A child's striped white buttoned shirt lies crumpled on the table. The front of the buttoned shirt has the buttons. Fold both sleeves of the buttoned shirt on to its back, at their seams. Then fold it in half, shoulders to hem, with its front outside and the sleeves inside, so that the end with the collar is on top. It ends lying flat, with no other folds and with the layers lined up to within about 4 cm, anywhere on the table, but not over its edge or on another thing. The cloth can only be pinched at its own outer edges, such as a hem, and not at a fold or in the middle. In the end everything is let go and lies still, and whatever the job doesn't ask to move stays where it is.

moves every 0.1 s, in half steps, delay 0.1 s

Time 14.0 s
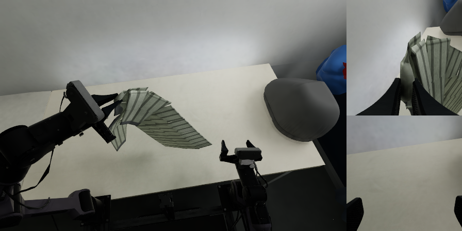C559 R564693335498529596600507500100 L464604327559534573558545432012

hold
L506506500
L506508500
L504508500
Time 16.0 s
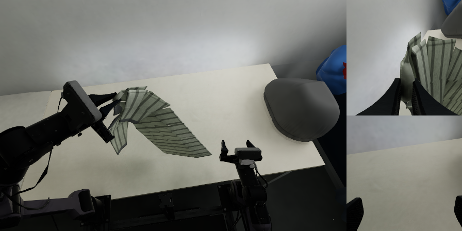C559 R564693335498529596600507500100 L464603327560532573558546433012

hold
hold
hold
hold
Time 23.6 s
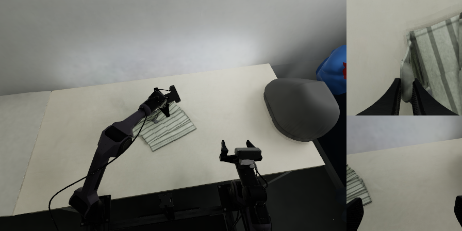C559 R564693335498529596600507500100 L486726406506587549541543419012

L498506498
L498506498
L500504498
L500504498
L498504498
L498504498
L485512511481498482490
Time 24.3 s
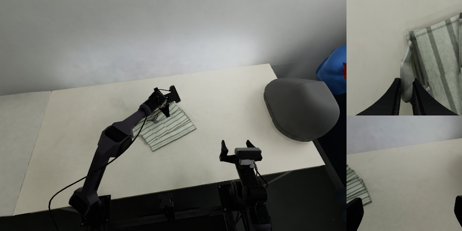C559 R564693335498529596600507500100 L486726406506587549541543419012

L472518524465496465490
L468520529459498457490
L458526525459498459490
L473528508472502474490
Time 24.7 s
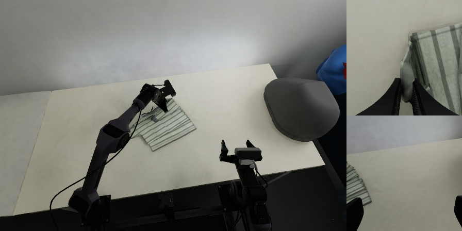C559 R564693335498529596600507500100 L482725411525590537551520416012

L488528495483504489490
L499530486490506499490
L501528488492506503490
L497530490494506505490
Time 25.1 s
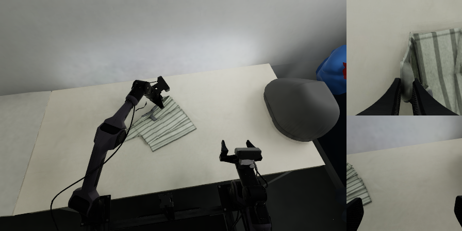C559 R564693335498529596600507500100 L481725412531589533553513416012

L495528490494506505490
L495528490494506505490
L495530490494504505490
R492492505487490481460 L493526489494504505540
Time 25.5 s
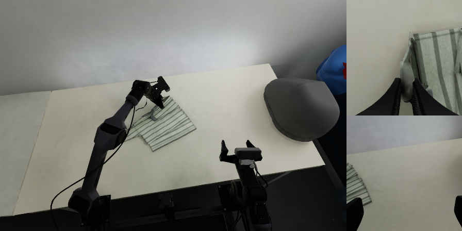C559 R564693335498529596600507500100 L481725412531589533553513416012

R483482511475478464460 L493524487494504505540
R474474520466466449469 L485498457491502509534
R472474526464462445488 L476472426491502511515
R469482534464458443500 L484458402493502511500
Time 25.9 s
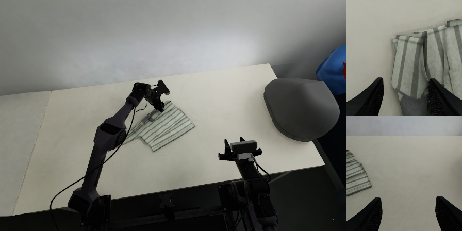C559 R561690337492545589598488515055 L478733402525595520551505414053

R469488538466454445500 L498440402499502508500
R466494543466450447500 L508452398502502504500
R462500547466446451500 L513472391500504504500
R458508551467444455500 L511482389500502504500
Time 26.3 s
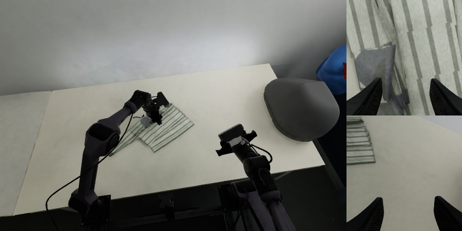C559 R556688343487562577586468541055 L477730383520597512550501414054

R458514553469444457500 L511482391502502504500
R453524554469442459500 L513482393502502502500
R449532554469440461500 L515484395502502500500
R445542554469438465500 L515484411504502498500
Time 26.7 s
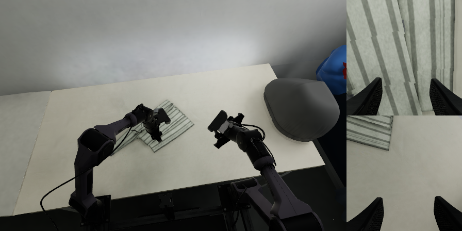C559 R549690352483578560560460569055 L476733359513599503550496413054

R446550552469436467500 L516484427506502496500
R444562550468434471500 L516480455508502495500
R442568545468432475500 L518476473511502493500
R441580539468430477500 L518472499513500493500
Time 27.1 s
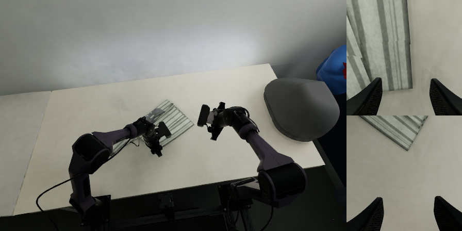C559 R540700362481591537524468591055 L476736343510599499550494414054

R439586535467430481500 L517468515513502491500
R440596527469430483500 L516468525513502491500
R440602521469430487500 L516468527515502491500
R449596510471438492500 L516468527515502491500
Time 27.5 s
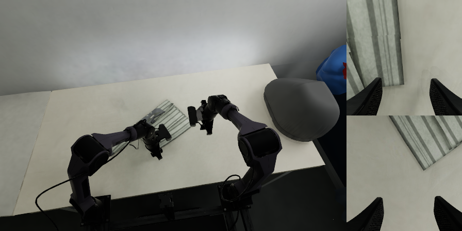C559 R531715369482597514485483597055 L476736341510599498551494414054

R456586502472444494500 L516468527515502491500
R468566497478458496500 L514474523511502493500
R474550494482468499500 L511482517506502496500
R485526493490480499500 L507488513
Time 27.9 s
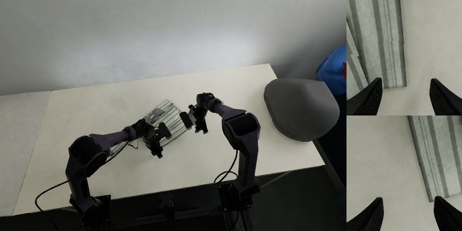C559 R524729370484599496458497591055 L477733343513599502550496414054

R491512493494490500500 L504494506
R495502494496494500500
R496500494
R498500494
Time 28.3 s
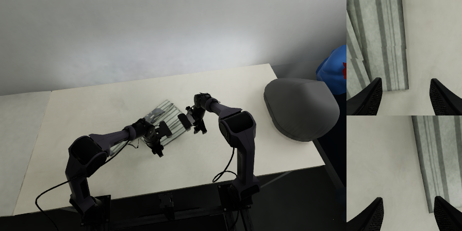C559 R523731370484599493453499588055 L478732344513599504550497414054

R499502492
R498502494
hold
hold
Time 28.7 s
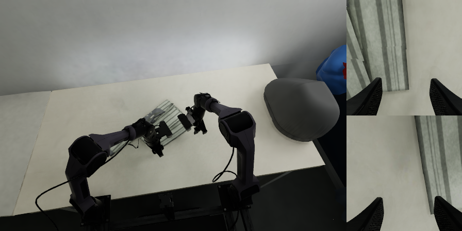C559 R523731369485598492452500588055 L478732344514599504550497413054

hold
hold
R498502506500498502480 L500502500500498500480
R495504510500494500480 L502504502500496500480
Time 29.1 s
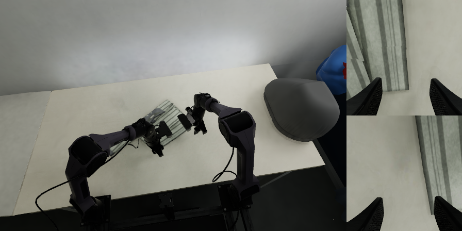C559 R523731369485598491452500587050 L478732344514599504550497413050

R495506514500492500489 L502506502500494500489
R495506516500490500500 L504508504500494500500
R497506516500488500500 L504510504500492500500
R495506516500488498500 L506512504500492500500
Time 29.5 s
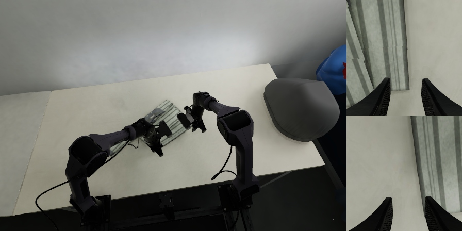C559 R521732372484598490447500585035 L478732344513599505552497414035

R497506510500490498500 L506514502500492502500
R499506510500490498500 L506516502500492502500
R499506512500490498500 L506516502500492500500
R499506516500488498500 L506516502500492500500
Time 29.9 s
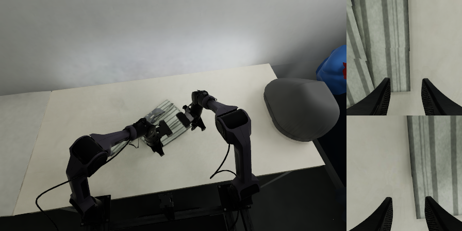C559 R520733374484598489444500583035 L478733345512599505555498416035

R499508516500488498500 L508516503500492500500
R499508516500488498500 L508518503500492500500
R499508516500488498500 L508518503500492500500
R501506512502490496500 L508516503
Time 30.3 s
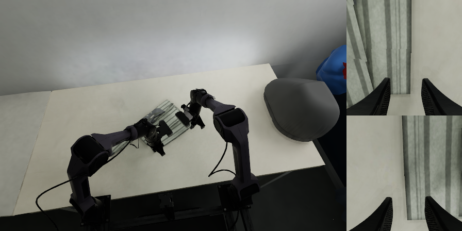C559 R519734377484598488439500579035 L479734345512599506557498418035

R504508506502492496500 L506520502
R504512502 L506524500
R504512502 L504522500
R504516504 L504524498
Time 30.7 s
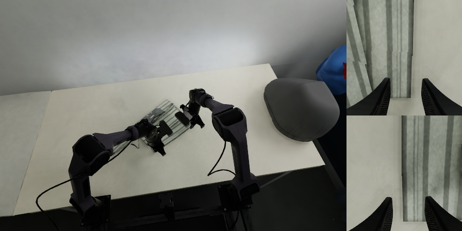C559 R519736377486598487437501577035 L479735346512599506558498419035

R504518504 L502528498
R504516504 L500528496
R506516504 L500530494
R506520502 L499532492
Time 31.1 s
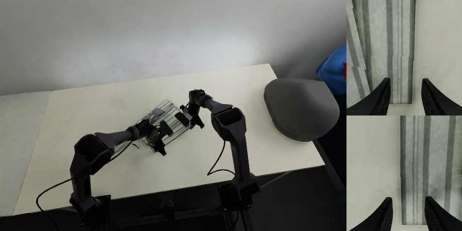C559 R519738377486598488437500577035 L480737347513599507558498419035

R506518500 L497530492
R506520498 L497532490
R506522498 L497532492
R506520498 L497530492
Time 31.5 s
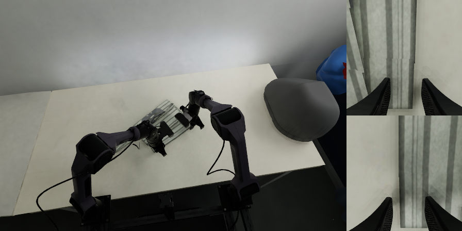C559 R519739378486598488436500577035 L480739347513599507558499419035

R506520498 L497532492
R506522496 L497534490
R506524496 L495532490
R500500500500500500500 L500500500500500500500
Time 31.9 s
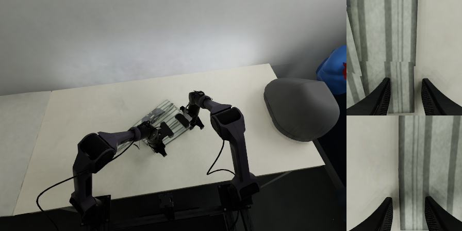C559 R519740378486598488436500577035 L480740347513599508558499419035

hold
L500504498
L500504498
R502504500500500500466 L500506498500500500466
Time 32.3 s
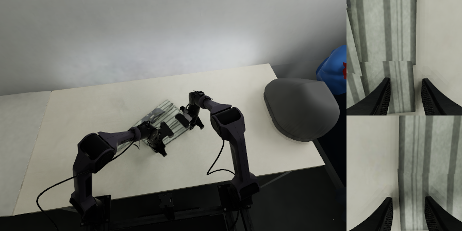C559 R519740378486598488436500577035 L480740347513599508558499419035

R502504500500500500466 L500508498500500500466
R502506498500500500481 L498510498500498500480
R500506500500500500489 L498510500500498500489
R500506500500500500489 L498510500498498500489
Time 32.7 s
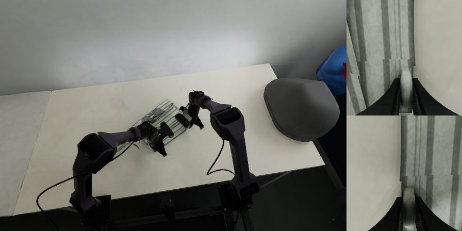C559 R519740378486598488436500577012 L480740347513599508558499419012

R500506500500500500489 L498510498498498500489
R500506500 L498510500
R500504498 L498510500
R502504498 L498510500
R502504498 L498508500
R500504498 L500506500
L500506498
L500506498
L500506500
R489456507512510505490 L478458520507508509490
R479410514523520508490 L457412539515516515490
R470370524533528513490 L440372553522522524490
R461342531539532517490 L431342565530524526490
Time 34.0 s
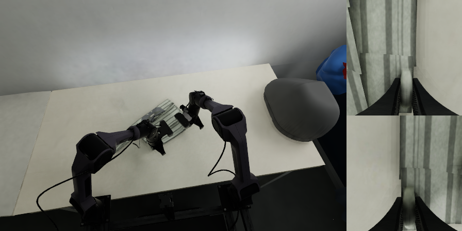C559 R517735379483598495440494580012 L477736350510599510555503417012

R463338535541532519490 L432334567534524527490
R467342533541532519490 L434336567536524527490
R469344536541532517490 L436338569540524525490
R471342538543532516490 L438338571542524521490
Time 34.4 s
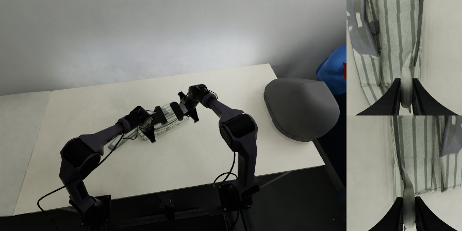C559 R511712384475595518455472585012 L468714362499596526542524413012

R469338542543530516490 L440336573545524520490
R468332546545530516490 L442334576547524518490
R468328546547530516490 L442332574549522516490
R468326544547528516490 L440332573549522514490
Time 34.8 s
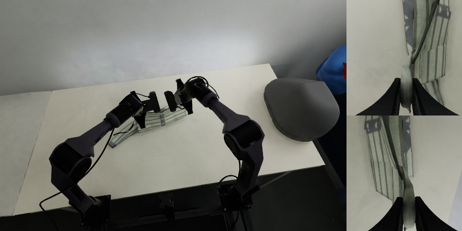C559 R504688391474586544472449581012 L459689377496586551524550417012

R468320546553524514490 L442334570550516508490
R468314548557520511490 L447334566550514502490
R468310548562514505490 L451338560549508494490
R470308550566512503490 L453342554547506490490
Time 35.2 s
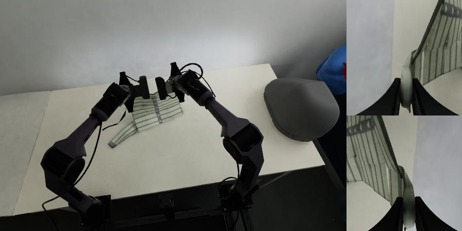C559 R497667398475571566480430568012 L451671388499574567516567427012

R470316550570508500490 L456344551545502486490
R472320548572508500490 L458344547546502482490
R470316548578502500490 L460346545546500482490
R468310546582498503490 L462352543544498479490
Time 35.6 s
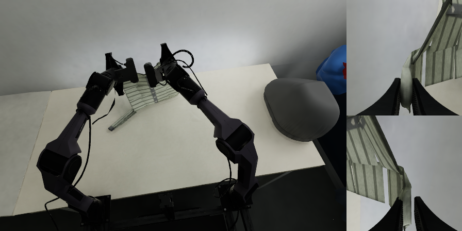C559 R490642406477544587479411540012 L444650399504556583520580444012

R469308540586492501490 L469364538540496479490
R471310534586490499490 L475376534536496477490
R476316528586486499490 L479386530532496476490
R480322522586484501490 L482392527530496476490
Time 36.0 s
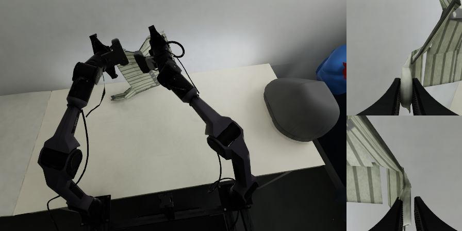C559 R481618414472505596475403498012 L439631408507538592531587462012

R491348515576484502490 L487408517526496480490
R499370508568484501490 L489422511522496482490
R506396498552486502490 L494440504517498485490
R511412493540488503490 L494450500513498487490
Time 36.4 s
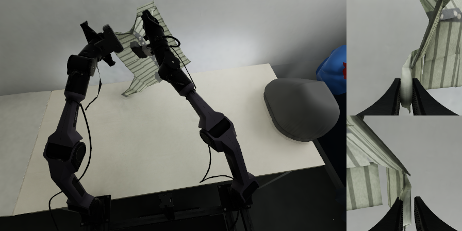C559 R476601420461470587476412459012 L436620413507525596539588474012

R515432487526494504490 L496462494509500491490
R519444484516498505490 L499468490507500493490
R521454484509500507490 L501474488504500494490
R523456484507500509490 L501476488504500496490
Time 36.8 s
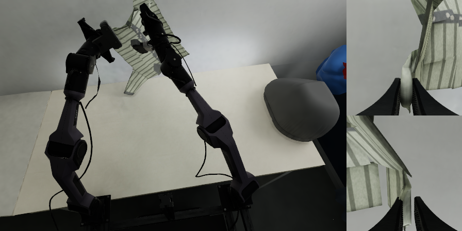C559 R474597421457462582477417449012 L436618415507522597542588477012

R523456484507502507490 L501476486504500496490
R525456484507502507490 L501478486
R521462486507502507490 L501480488
R517472489504500504490 L501482488
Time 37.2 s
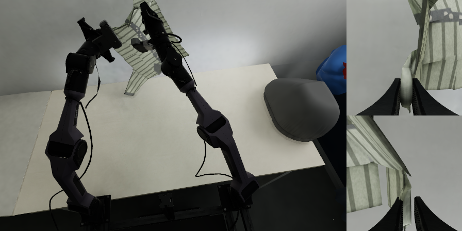C559 R475595420457460581478418448012 L436617415507522597543587477012

R513478491 L501484488
R509484493 L501488490
R502494496 L500492494
hold
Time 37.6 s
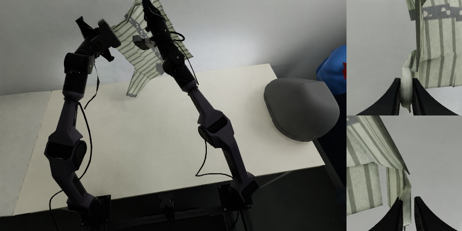C559 R477592419458458581479418446012 L436615414508520598544587479012

R498504502
R498502502 L500504500
L500504500
hold
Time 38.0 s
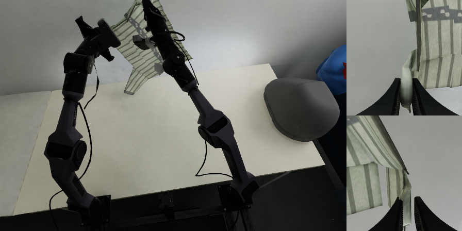C559 R477591419458458580479418446012 L436615413508520598544587479012

R498506502
R496508504
R496510504
R496508504
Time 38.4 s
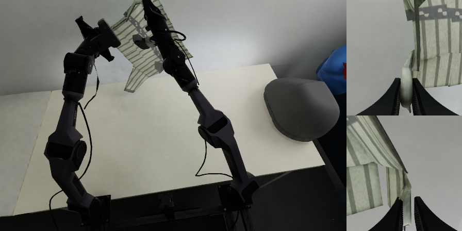C559 R478590419458457580480418446012 L436615413508520598544587479012

R496508504
R498506504
R498506502
R498504502
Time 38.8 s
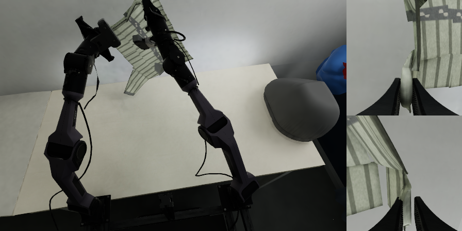C559 R477591419458458580479418446012 L436615413508520598544587479012

hold
hold
hold
hold
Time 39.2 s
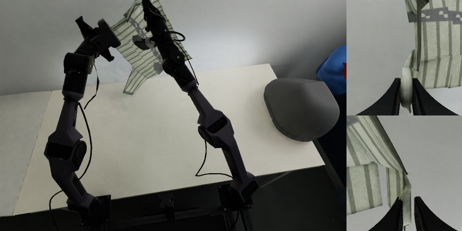C559 R477592419458458581479418447012 L436615413508520598544587478012

hold
hold
hold
hold
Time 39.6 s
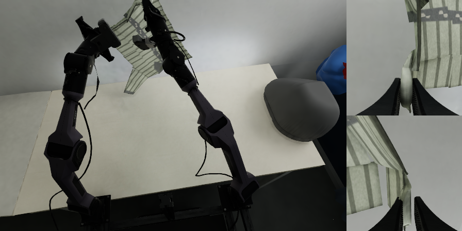C559 R477592419458458581479418447012 L436615413508520598544587478012

hold
hold
hold
hold
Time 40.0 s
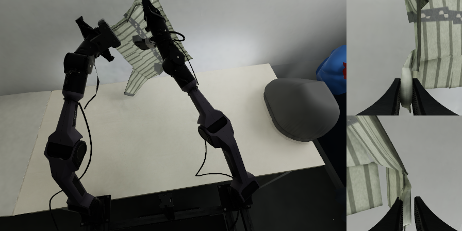C559 R477592419458458581479418447012 L436615413508520598544587478012

hold
hold
hold
hold
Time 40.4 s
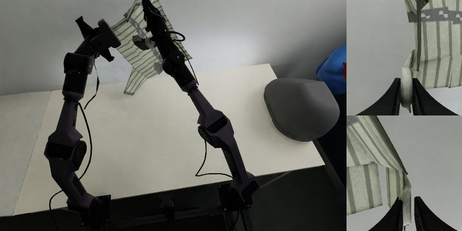C559 R477592419458458581479418447012 L436615413508520598544587478012

hold
hold
hold
hold
